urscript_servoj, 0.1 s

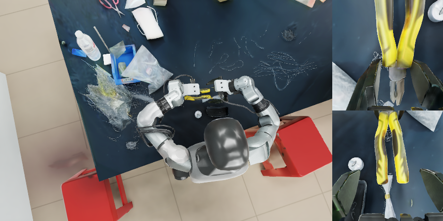R joints -49 -46 23 -6 15 34 74, 278 -62 102, 2 73 -68, 100 -5 -3, 82. L joints -84 51 -66 -9 -17 61 -68, 282 69 83, -2 -26 -97, -100 4 1, 37. Camera 63 186 1041, 16 -3 -99, -12 -99 1
servoj([-0.8490, -0.8008, 0.3961, -0.1083, 0.2578, 0.5915, 1.2973]) # right
rq_move(0) # right
servoj([-1.4748, 0.8819, -1.1520, -0.1607, -0.3041, 1.0653, -1.1842]) # left
rq_move(140) # left

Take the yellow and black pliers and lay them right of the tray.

servoj([-0.8610, -0.7952, 0.3913, -0.1166, 0.2603, 0.6001, 1.2933]) # right
servoj([-1.4748, 0.8819, -1.1520, -0.1607, -0.3041, 1.0662, -1.1842]) # left
rq_move(255) # left
